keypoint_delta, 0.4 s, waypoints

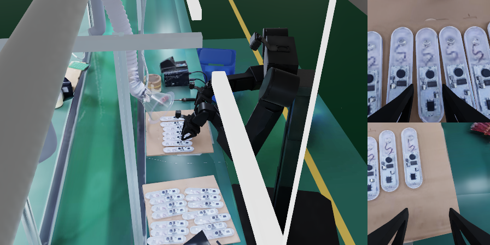R 64 1157 1835, -56 83 3, 5 0 100, 57. L -1 1195 1633, -56 83 -1, 0 1 100, 40. Camera 1213, 0 56 83, 100 0 0

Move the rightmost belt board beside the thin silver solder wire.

R500500500500500495500500504 L504476453500493524486495513
